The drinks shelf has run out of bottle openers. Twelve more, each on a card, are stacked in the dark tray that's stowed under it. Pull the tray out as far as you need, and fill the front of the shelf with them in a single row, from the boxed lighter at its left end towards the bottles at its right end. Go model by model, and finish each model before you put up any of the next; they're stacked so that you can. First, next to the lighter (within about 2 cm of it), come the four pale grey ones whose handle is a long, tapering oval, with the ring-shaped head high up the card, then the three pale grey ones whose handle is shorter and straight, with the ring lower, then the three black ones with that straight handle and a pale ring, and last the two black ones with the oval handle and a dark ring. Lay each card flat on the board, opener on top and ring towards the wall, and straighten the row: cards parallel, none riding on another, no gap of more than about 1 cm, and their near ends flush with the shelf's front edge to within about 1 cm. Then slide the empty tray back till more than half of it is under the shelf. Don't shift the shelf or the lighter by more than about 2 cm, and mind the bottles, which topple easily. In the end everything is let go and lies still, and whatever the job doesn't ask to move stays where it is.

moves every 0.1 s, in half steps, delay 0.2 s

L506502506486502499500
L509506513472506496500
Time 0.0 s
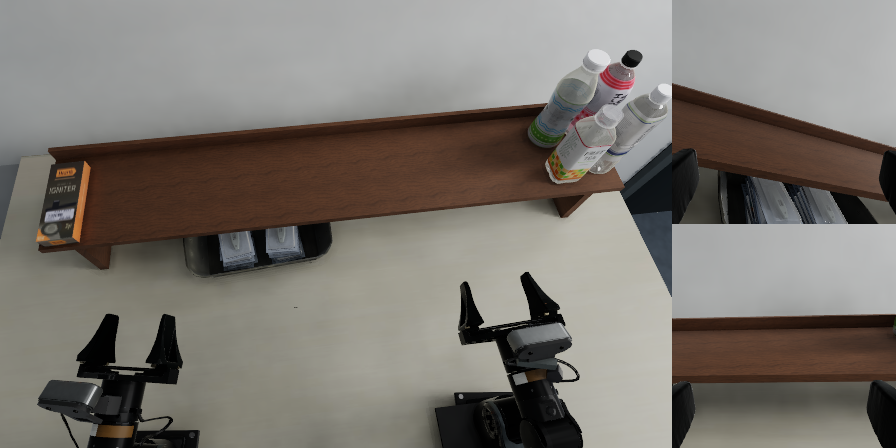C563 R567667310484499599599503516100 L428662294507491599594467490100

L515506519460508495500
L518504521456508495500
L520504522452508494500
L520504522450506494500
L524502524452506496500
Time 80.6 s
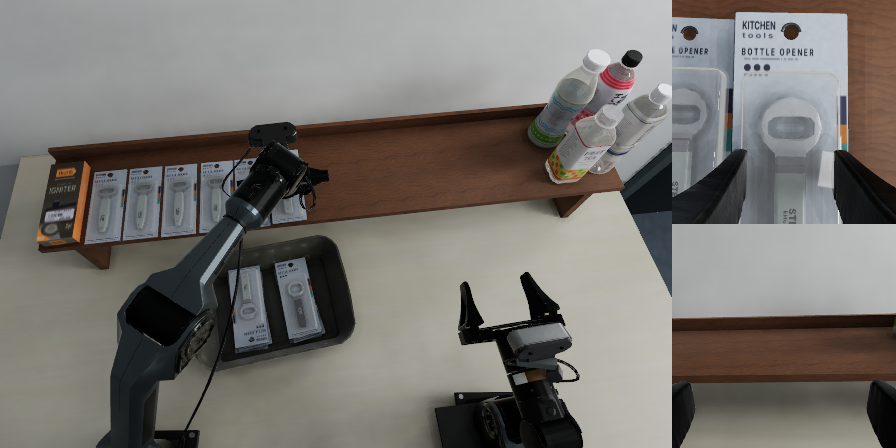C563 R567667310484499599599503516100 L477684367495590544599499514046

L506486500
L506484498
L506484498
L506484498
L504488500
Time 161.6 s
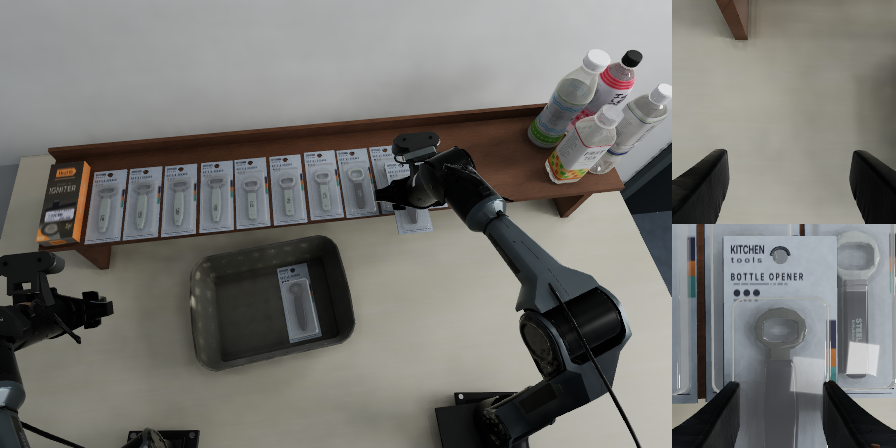C563 R541683359496593537599500511046 L396679303495590543599500512067

R545490542
R551490544
R558490549502498502500
R547490540
R540490533
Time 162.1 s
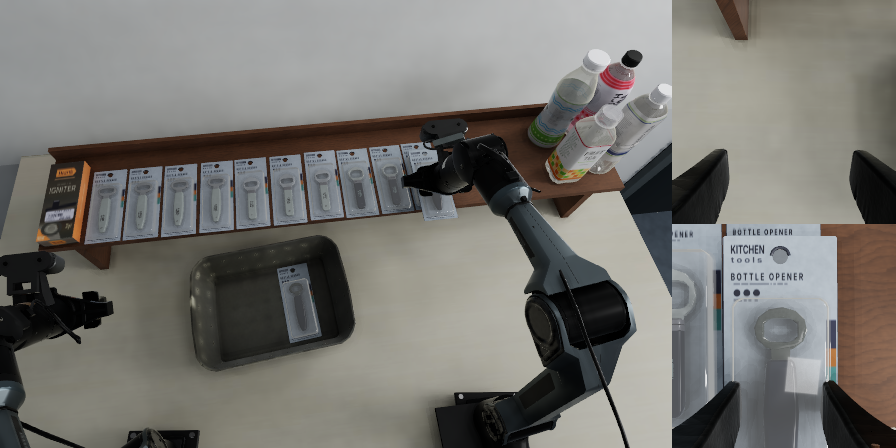C563 R554683367496592538599499511046 L396679303495590543599500512067

R532492529
R528492526
R524492524
R511492515
R507492513
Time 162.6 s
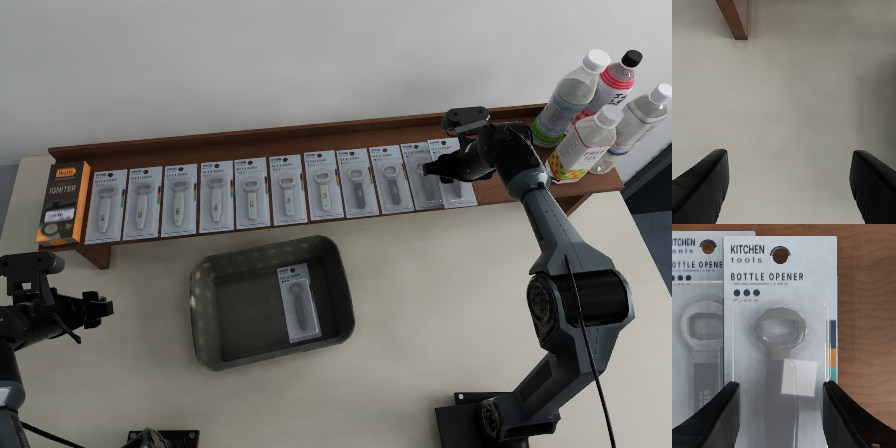C563 R564683373497592538599499511046 L396679303495590543599500512067

R505492512
R507490515
R509492515
R509492515
R509492513504498502490
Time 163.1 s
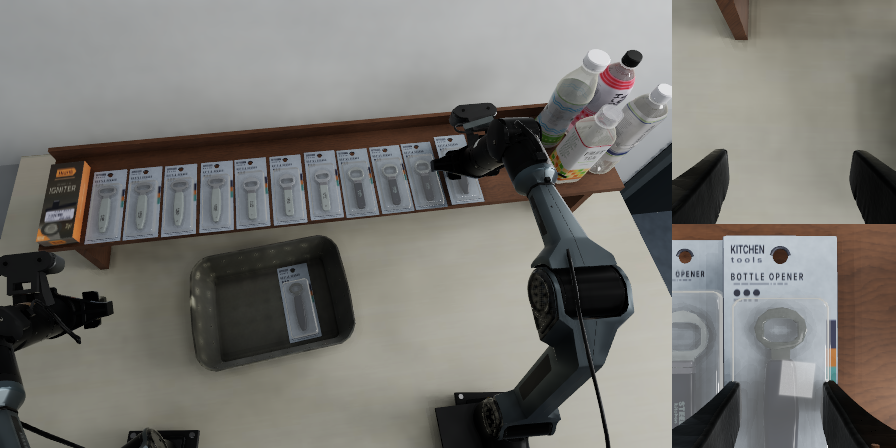C563 R567683375497593538599499511046 L396679303495590543599500512067

R503490510
R497490510502498502504
R493490510
R493490508
R494492506502498502490
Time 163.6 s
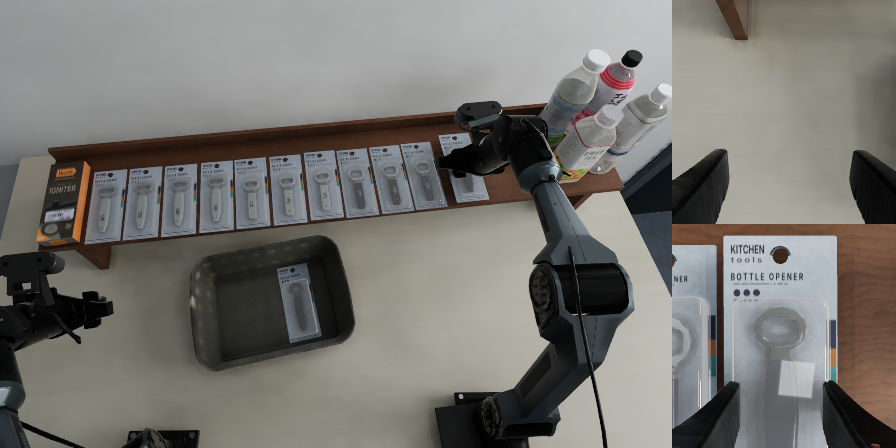C563 R570683377497593538599499511046 L396679303495590543599500512067

R494492506
R494492504502498502504
R496496502
hold
R498498500500500500490
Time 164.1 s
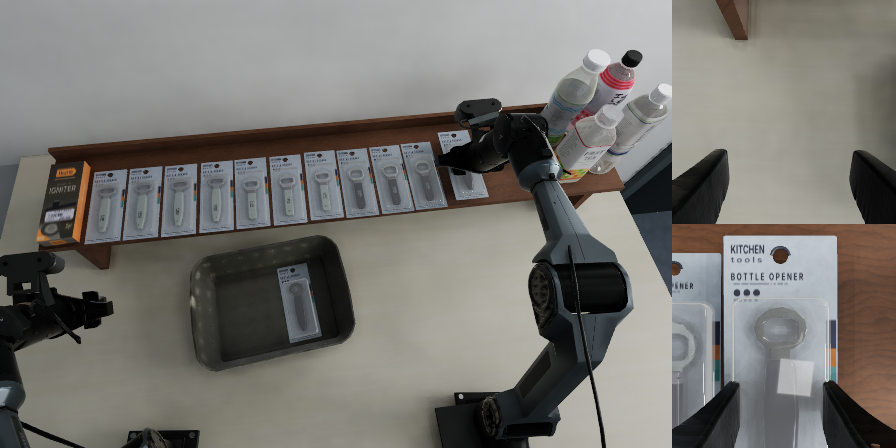C563 R569683377496592539599499512046 L396679303495590543599500512067

hold
R500500500500500500504
hold
R500500500500500500490
R498520502
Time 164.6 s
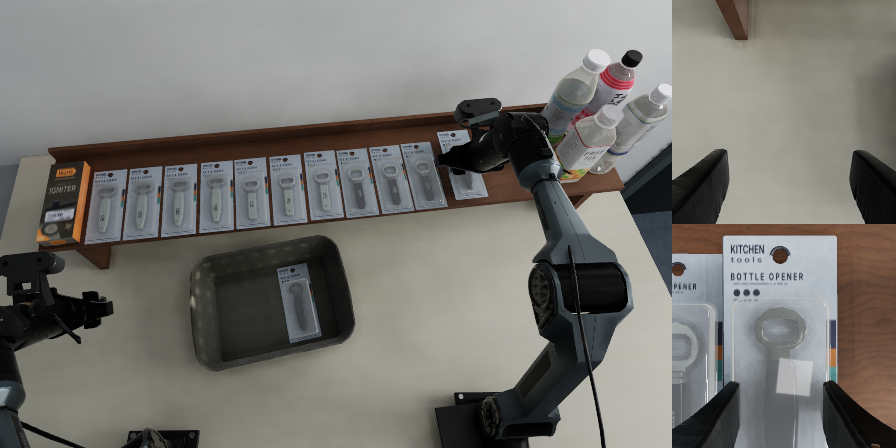C563 R569682377496592539599500512046 L396679303495590543599500512067

R496542504498500500504
R496550504496500500500
R496552502494500502490
R496536500
R496518500500500500504
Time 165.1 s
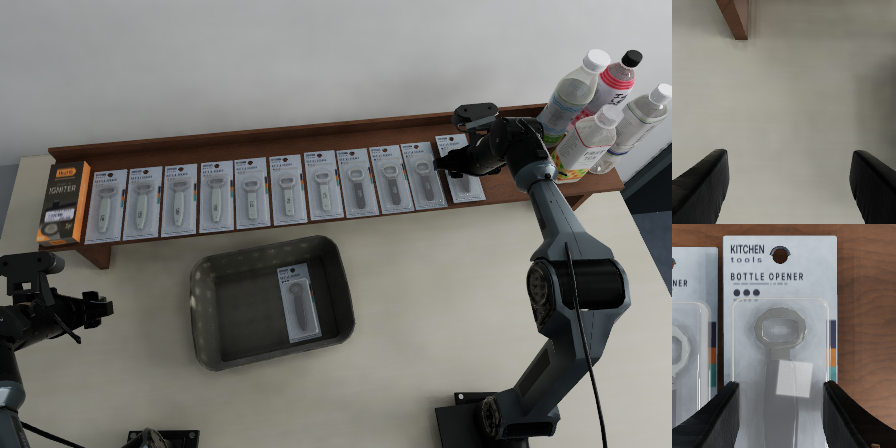C563 R569687378496593537599500512046 L396679303495590543599500512067

R496508500
R498506500500500500490
R498504500
R498504500500500500504
R498504500
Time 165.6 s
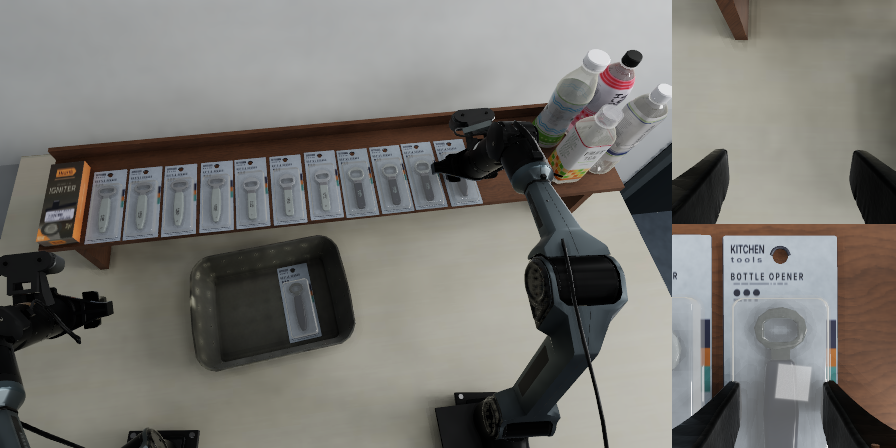C563 R569690378496593536599500512046 L396679303495590543599500512067

R498504500500500500490
R500504500500500500514
R500504500500500500513
R498468496504500500508
R497432492506500500500
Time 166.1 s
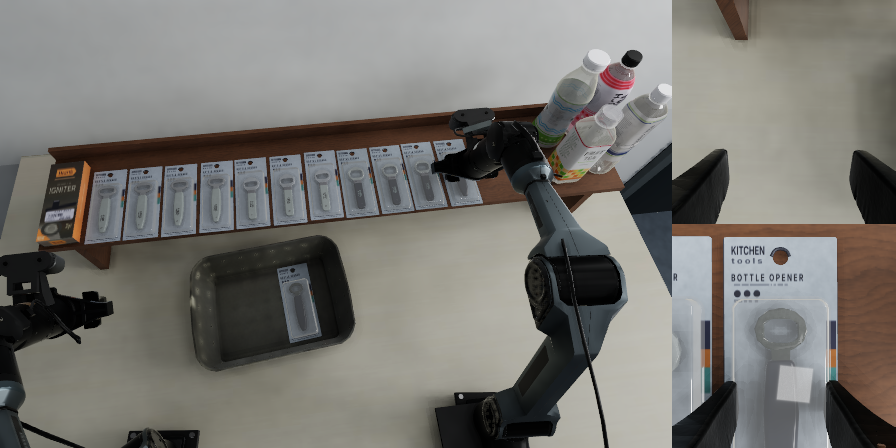C563 R568690378496593537599500512054 L396679303495590543599500512067

R474428476508498501509
R453430462510498501509
R445448458508496501505
R442474449
R440488447500498500500
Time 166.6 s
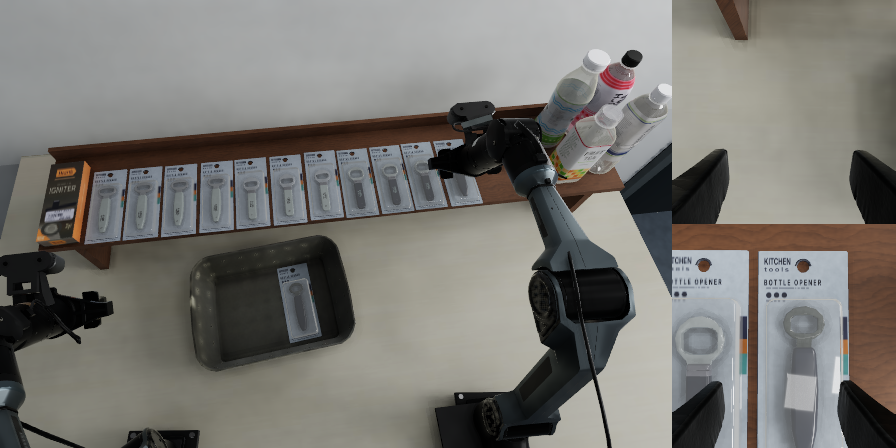C563 R563681375494591540599501513066 L396679303495590543599500512067

R438492445
R457490463
R457490463502498500500
R451490460
R442492451504498502500
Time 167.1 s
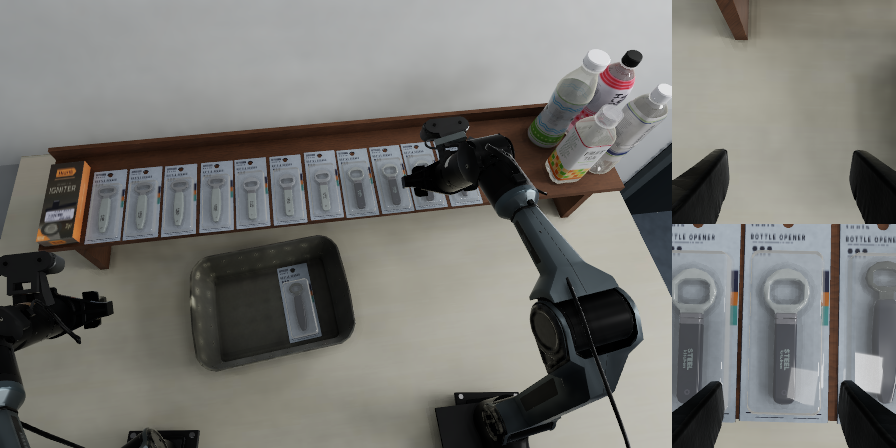C563 R550680364493592539599502514066 L396679303495590543599500512067

R455492462
R455496462
R451498460502500500500
R442502451502498500500
R455498464
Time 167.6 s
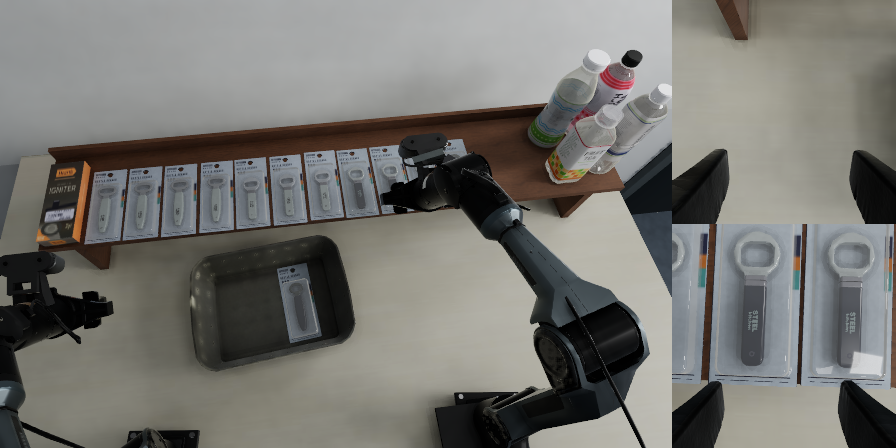C563 R539681356491592539599503516066 L396679303495590543599500512067

R457502465
R451508460504500502500
R443512454
R457506465
R456508467502498502500
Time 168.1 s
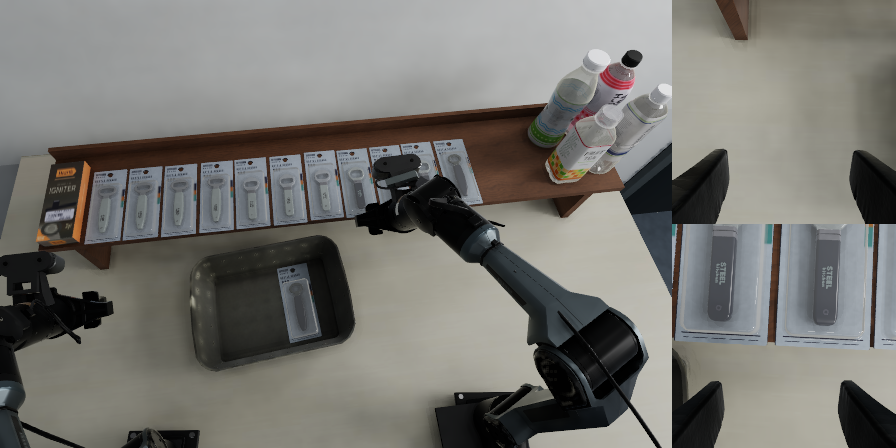C563 R528684346490592539598503517066 L396679303495590543599500512067

R453512464
R445518458
R456514467
R456516467502498500500
R453524464
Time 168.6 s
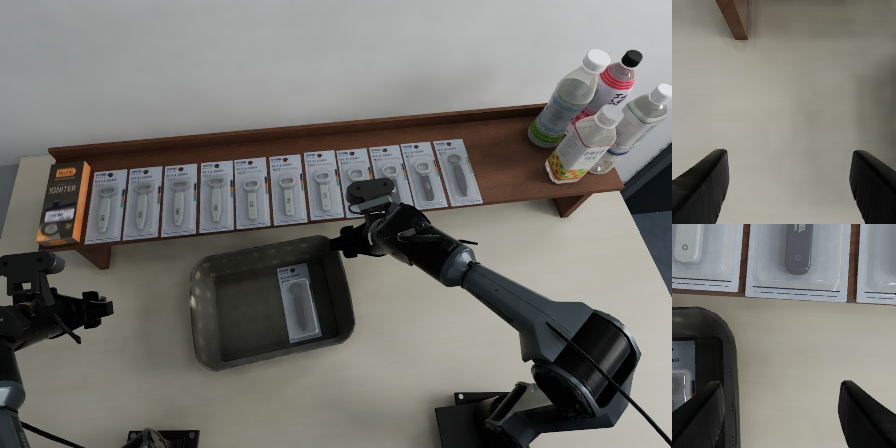C563 R516687337488591539598505519066 L396679303495590543599500512067

R443530458500498500500
R456524467
R456522467
R451522464502498500500
R441526457
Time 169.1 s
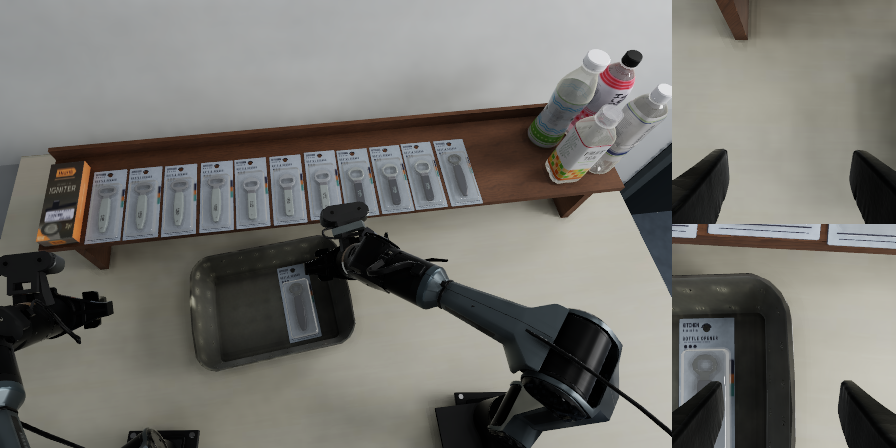C563 R506692329486591539598507520066 L396679303495590543599500512067

R454520468
R456520469500498500500
R456516473
R454514474
R456508477
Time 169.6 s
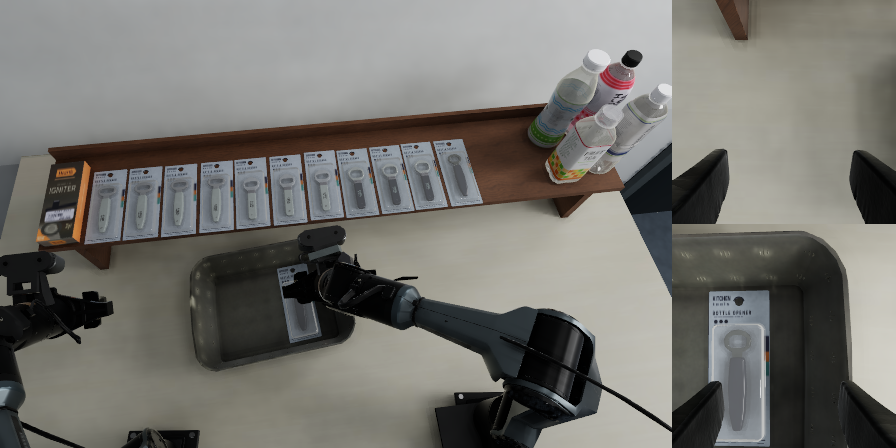C563 R496697320486591538597507521066 L396679303495590543599500512067

R463504483504500502500
R471502490
R477500492
R478500494
R480498496
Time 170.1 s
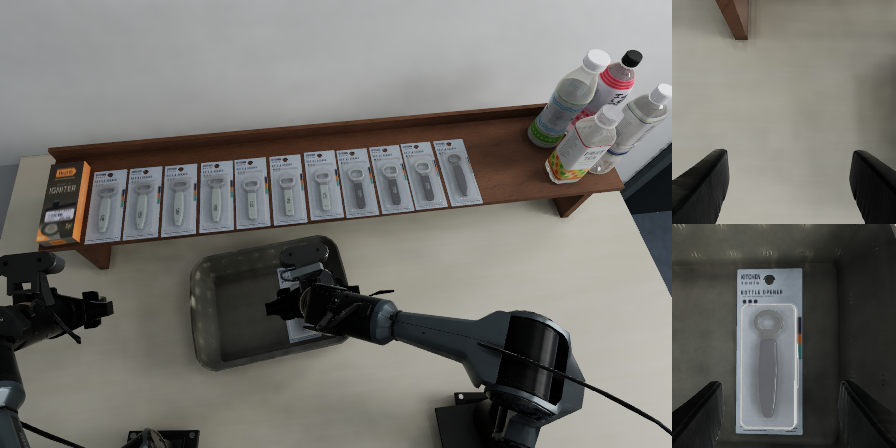C563 R489701314485591538597507522066 L396679303495590543599500512067

R482498497
R482498499502498500500
R484498497
R488496501
R492496503
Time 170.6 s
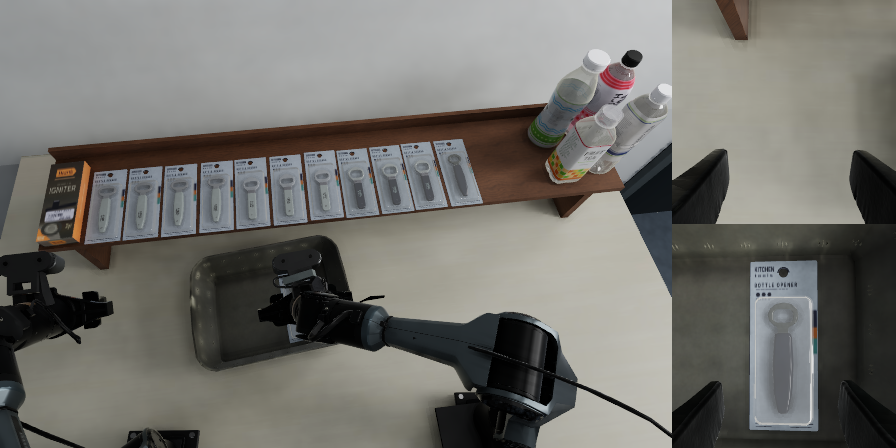C563 R486702312485591538597507522066 L396679303495590543599500512067

R494494506
R494494506
R494494506
R496494506
R498494504
R500496504
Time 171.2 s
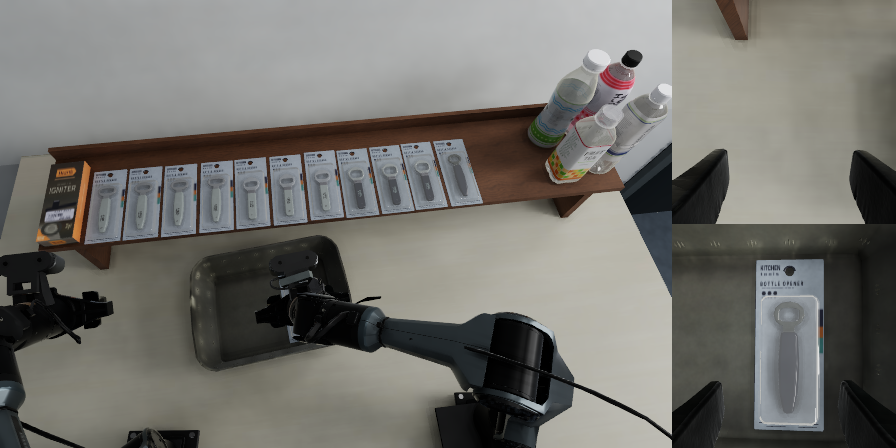C563 R485702312484591538597508523066 L396679303495590543599500512067

hold
hold
R504502500
hold
hold
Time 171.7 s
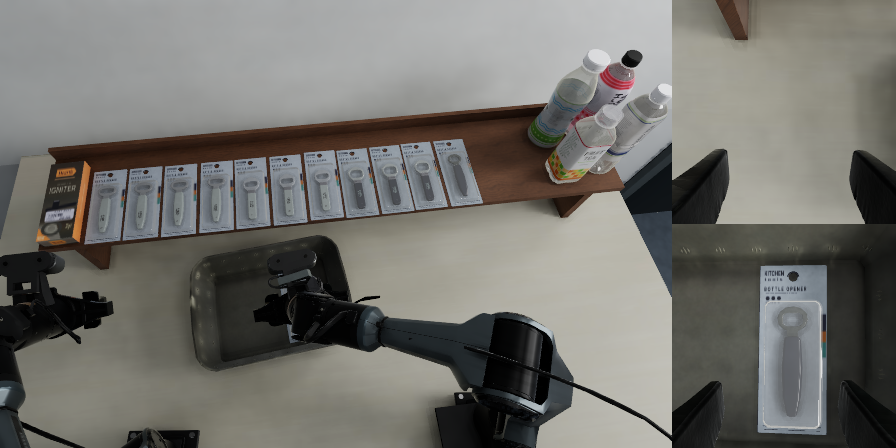C563 R484701313484591539597508523066 L396679303495590543599500512067

hold
R501528510500502498500
R500556522498502496500
R499550518
R498560520496502496500
R498568522496502494500
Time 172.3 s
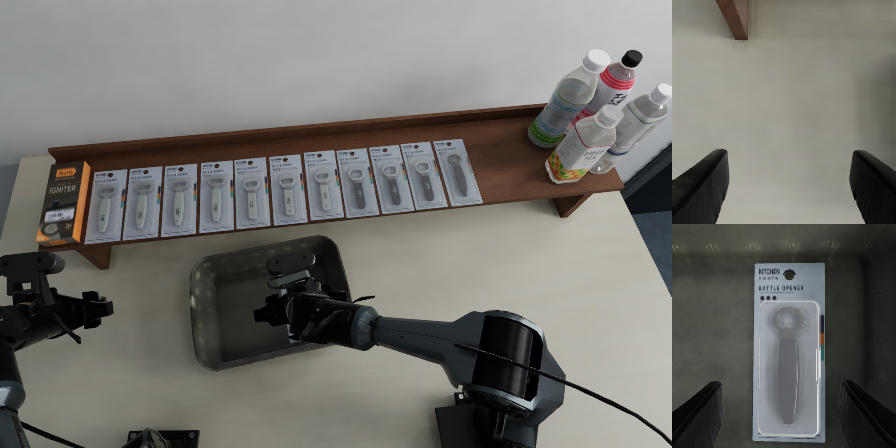C563 R484706314486591539597505522066 L396679303495590543599500512067

R497554518
R495550514498500498500
R493546510498500500500
R491542507
R494538506498502500500
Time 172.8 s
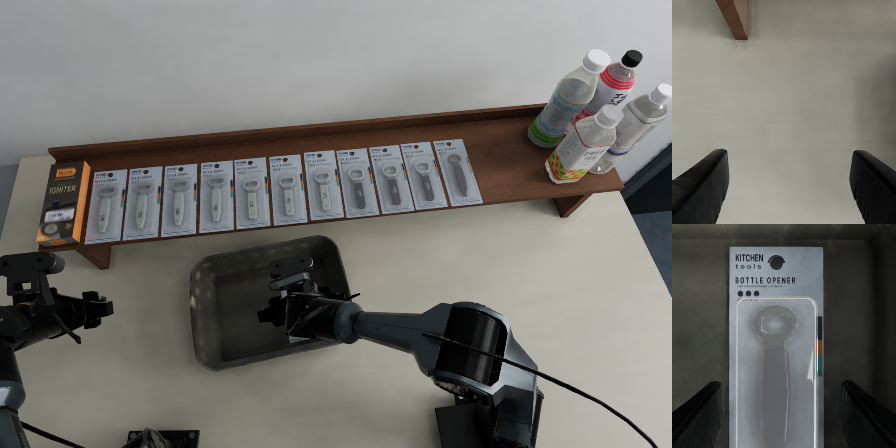C563 R485718316492593536598500522066 L396679303495590543599500512067

R496522506
R496508506
R494500506
R494496506
R496498506
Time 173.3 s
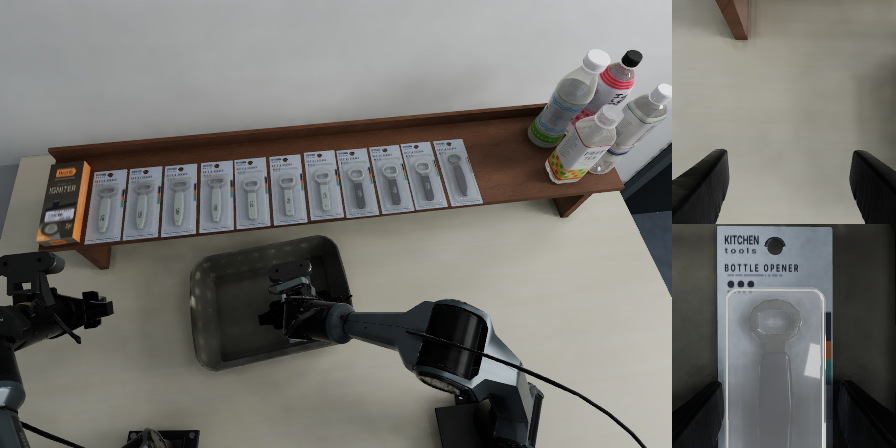C563 R485724316494593535598498521067 L396679303495590543599500512067

R496498506
R496498504
hold
hold
hold
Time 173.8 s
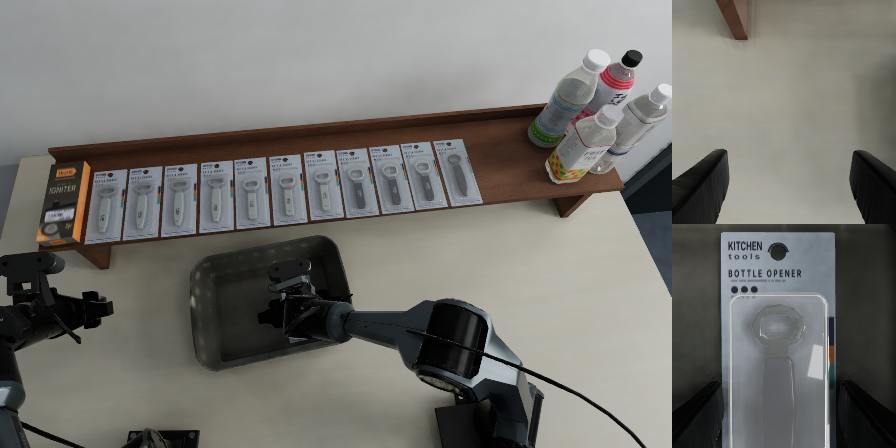C563 R484724317493593535598500521067 L396679303495590543599500512067

R500500500500500500472
R500500500500500500472
R502472500502500502485
R504444498502500504493
R504418498502502504494
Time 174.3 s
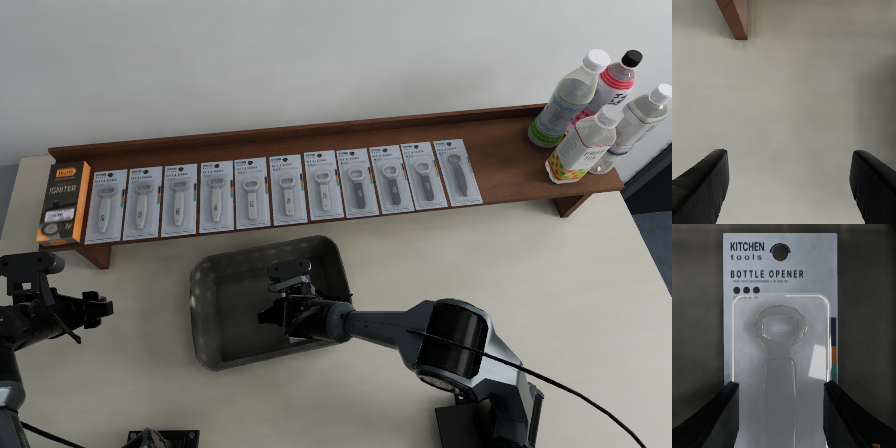C563 R484724317492593535598500521046 L396679303495590543599500512067

R506404498502502502494
R506404496500500502504
R508404495
R510404495498500500490
R512404495
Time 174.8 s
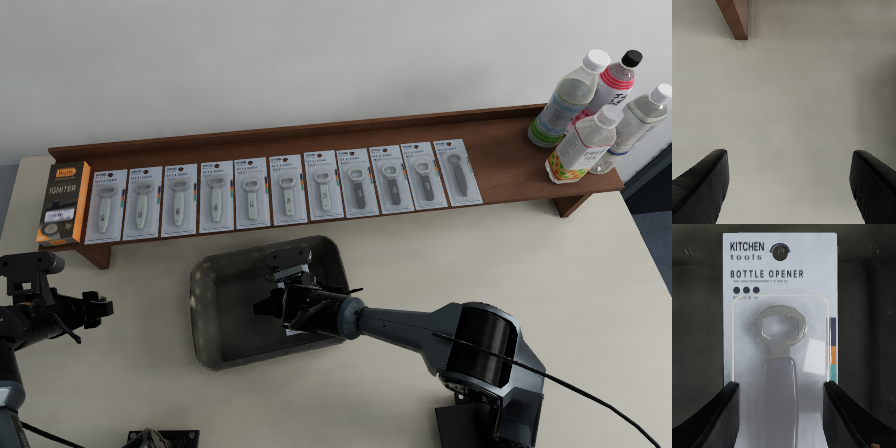C563 R483709318489592537598503521046 L396679303495590543599500512067

R510432495498500500504
R522438502
R533436511500500500500
R543424515
R556432524
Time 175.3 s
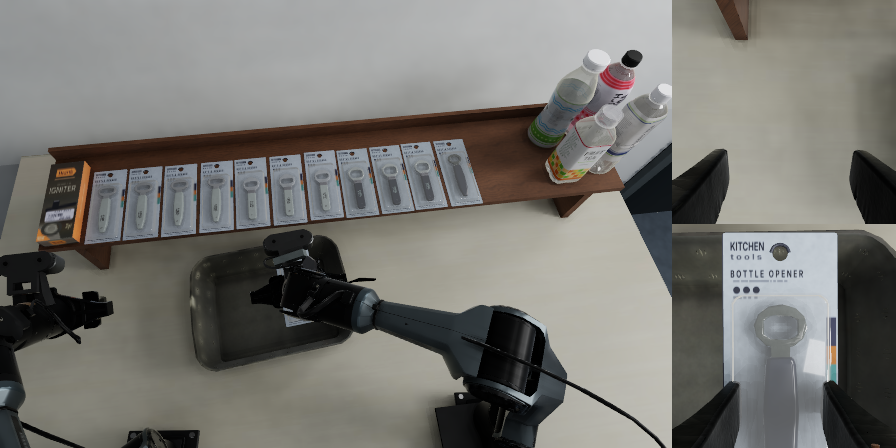C563 R485694318489592537598503521046 L396679303495590543599500512067

R566448531498502500490
R573460536
R579478536498500498504
R582492534
R579498536498498498490
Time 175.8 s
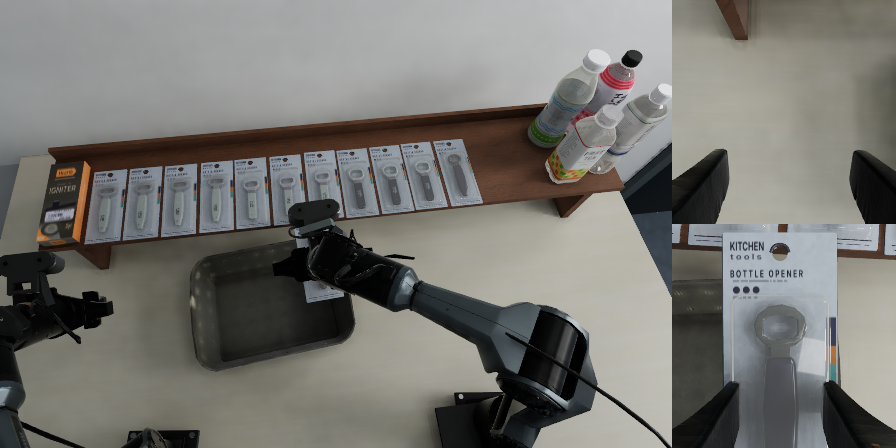C563 R496682326489592539598504518046 L396679303495590543599500512067

R575500538 L512502497498500500518
R573498538500498500504 L527506494498500500518
R573498538 L537510491496500502509
R548498522500498502490 L529510492
R548500524500498502490 L539512487496498502500
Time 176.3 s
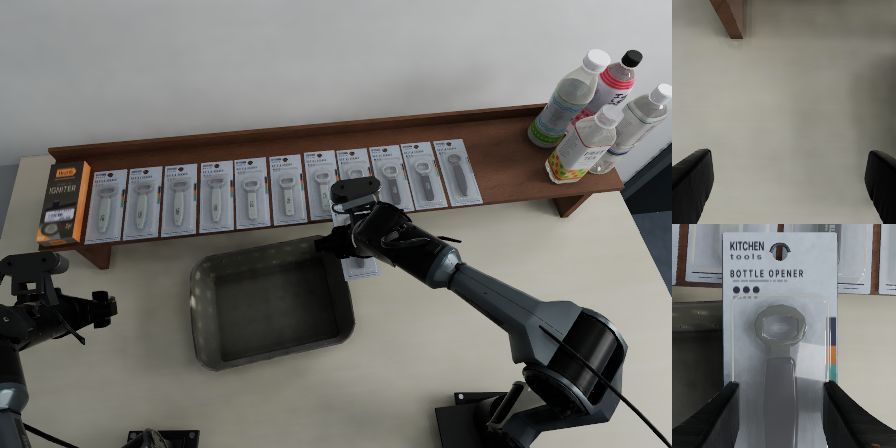C563 R513682336492592538599502517046 L398679303495590543599500512084

R554500528500500502504 L555514484498496500500
R566500535 L570518479496496500500
R548498524500498500490 L547514486
R546498524 L549516484496494500500
R550498526502498500504 L560518481496496500500
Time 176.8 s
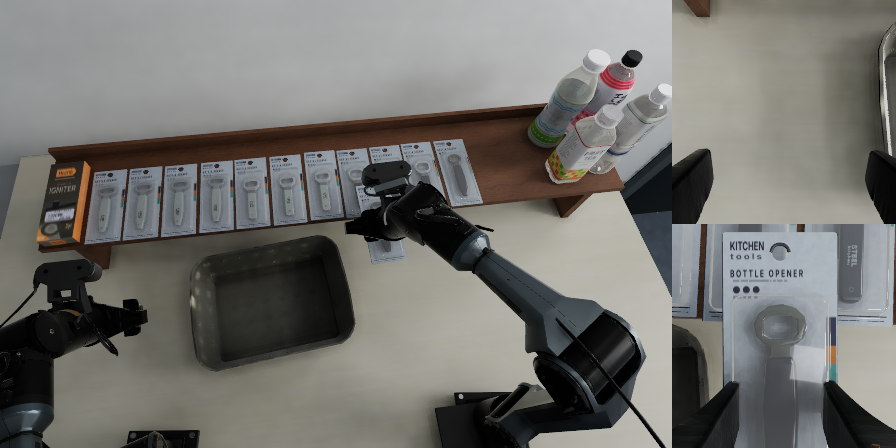C563 R526682344493592538599502515046 L409682300495592540599500512084

R562498535 L574522476496494500500
R548498526502500502490 L554516480496494500500
R548496526 L554516478496494500500
R552498530500498502504 L560520477494496502500
R561498537502498500500 L572524471492494501500
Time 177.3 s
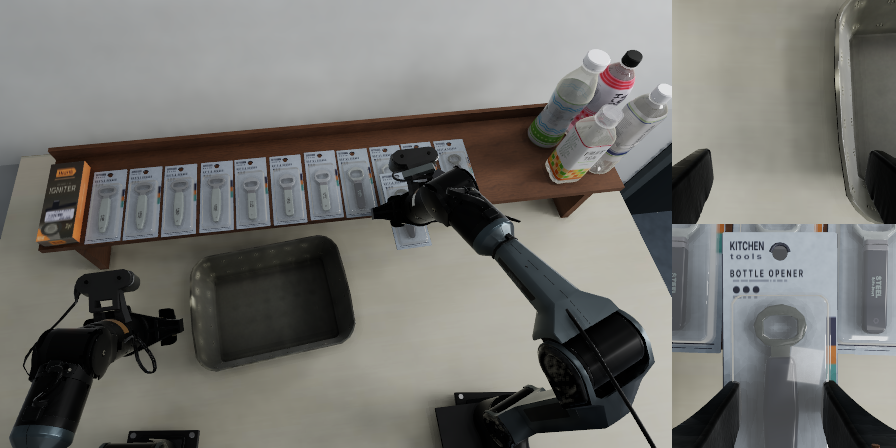C563 R538682350494592538599501515046 L422685297495593537599499514084

R544496529502498500490 L550518478494492502500
R544498531 L552518480494492502500
R549498536500500502504 L560520479494494502500
R561500543 L572524475492494501500
R544500531500500502490 L550520480494494502500
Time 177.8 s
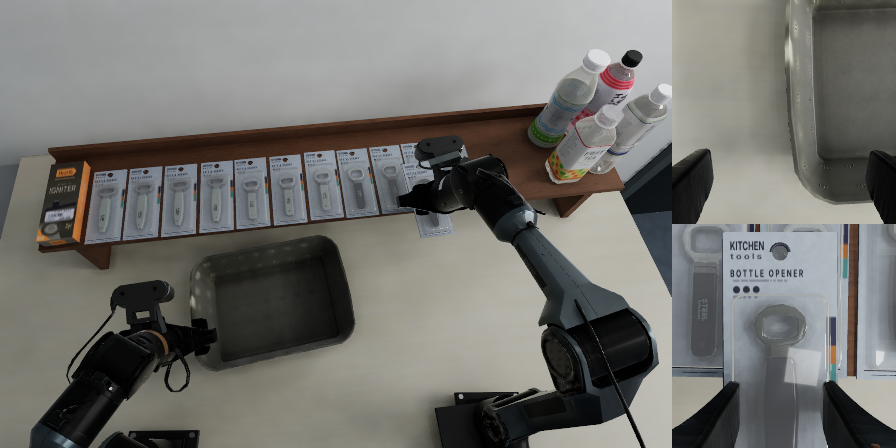C563 R550682357495592539599500514046 L436688293496593536599498515084

R544500529 L552518482496494504500
R550500532498498500504 L560518481496496504500
R561500537 L574520480496496502500
R544500525498498502490 L555514486
R544500525498498502490 L557514486498496500500
